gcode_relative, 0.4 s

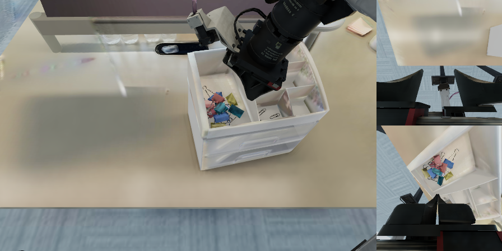R 315 -127 237, 11 30 -95, 94 -35 0, 0. L 269 352 312, 47 -1 -88, -1 -100 1, 87. Camera 53 -4 550, 52 -1 -85, -1 -100 0

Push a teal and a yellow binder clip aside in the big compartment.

T1 G91 G1 X3.5 Y0.1 Z-9.3 A-0.8 B1.3 C-0.5 S0.0
